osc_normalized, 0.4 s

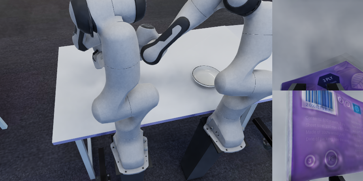R 353 178 103, -7 35 -94, 84 -49 -24, 22. L 416 287 109, -35 -23 -91, 85 -49 -20, 23. Camera -426 304 827, 65 -14 -75, -21 -98 0

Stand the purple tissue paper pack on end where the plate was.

[-0.194, -0.239, 0.035, 0.098, 0.211, 0.067, 0.45, -0.226, -0.225, 0.026, 0.099, 0.206, 0.066, 0.43]
